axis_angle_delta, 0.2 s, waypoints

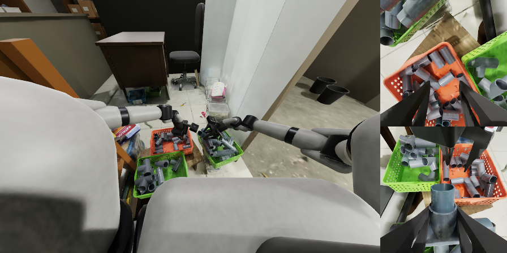R 463 -29 205, -13 81 -58, 99 17 1, 38. L 476 97 181, -3 -21 -98, -94 34 -4, 43. Base. Camera 64 60 700, 69 -1 -72, 0 -100 1

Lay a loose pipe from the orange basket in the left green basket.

right position: 0.6 -0.8 0.2; rotation: -0.46 -0.72 0.51 4.1; gripper: 0.0
left position: 0.0 0.0 -1.1; rotation: 0.11 0.12 0.99 3.7; gripper: 4.4
base: 0.0 0.0 0.0
